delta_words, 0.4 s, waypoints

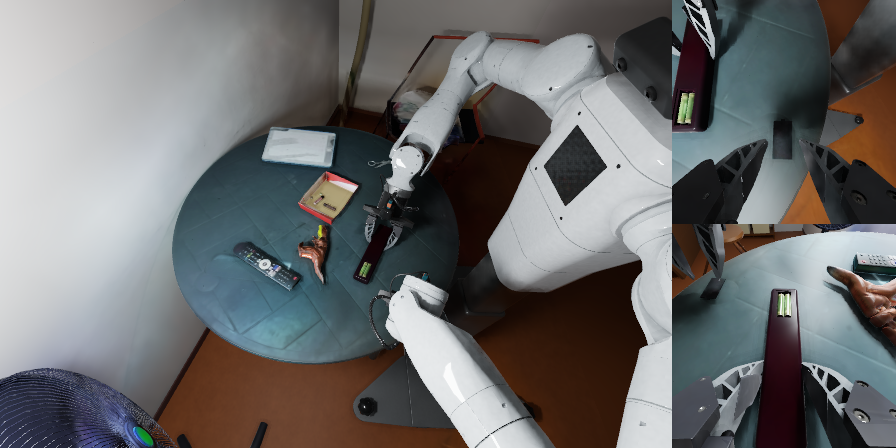R 126 740 443, -27 80 -53, -89 -1 45, 47. L 179 723 240, 18 93 33, 88 0 -48, 40. Camera 753, 0 82 57, 100 0 0

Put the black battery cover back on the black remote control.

R right 1 down 2 away 1 tipaway 0 close 10 L left 1 down 20 away 2 cw 1 close 1
